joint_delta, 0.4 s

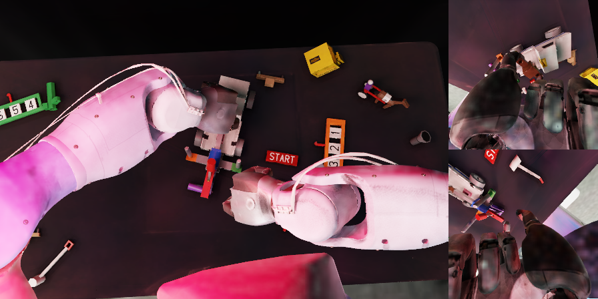R joints 108 -48 -27 129 -125 22 2, 294 -37 172, 24 -7 -97, -39 -92 -3, 28, tips -52 -70 199, -48 -106 199, -28 -75 101, -8 -76 93, 11 -84 84. L joints 107 -21 -35 78 -134 -13 30, 487 26 131, 37 10 -92, 4 -99 -9, 65, tips -56 58 198, -56 138 198, -28 79 97, -7 80 91, 12 87 82. Camera 240 24 946, 20 -2 -98, -11 -99 0

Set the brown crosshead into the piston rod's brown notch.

R500500500500500500500501t500499500i500500500 L519561437448525395526458t500500500i500500500m500500500r500500500
